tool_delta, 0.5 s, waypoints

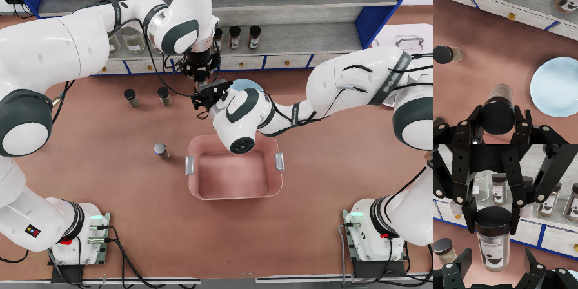R -48 859 544, -33 45 83, 93 -1 38, 72. L -60 815 559, 0 100 0, 95 0 32, 45. Camera 1045, -1 94 35, 100 1 0

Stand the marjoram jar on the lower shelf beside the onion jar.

R503495520502500500501 L500499501500500500460
